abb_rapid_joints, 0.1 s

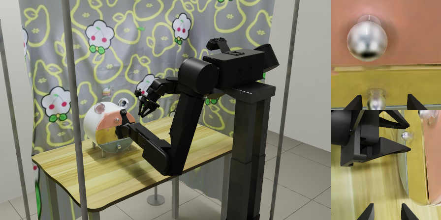R joints -56 6 69 -80 -47 17 63, 450 141 227, 21 52 -83, 98 -15 15, 24. L joints 6 -16 -6 92 16 -2 -30, 503 239 142, 91 -13 -40, -14 -99 0, 38. Camera -940 1160 878, 72 -61 -34, -65 -76 0
T_ROB_R: MoveAbsJ [-55.8,5.7,68.8,-80.3,-46.7,17.0,62.9], vmax, fine, tool0;
T_ROB_R: g_MoveTo 23.6;
T_ROB_L: MoveAbsJ [5.7,-15.6,-5.8,91.7,16.2,-1.8,-29.6], vmax, fine, tool0;
T_ROB_L: g_MoveTo 38.5;

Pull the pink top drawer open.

T_ROB_R: g_MoveTo 26.4;
T_ROB_L: MoveAbsJ [1.2,-17.0,-3.6,99.6,17.4,-1.6,-32.5], vmax, fine, tool0;
T_ROB_L: g_MoveTo 33.5;
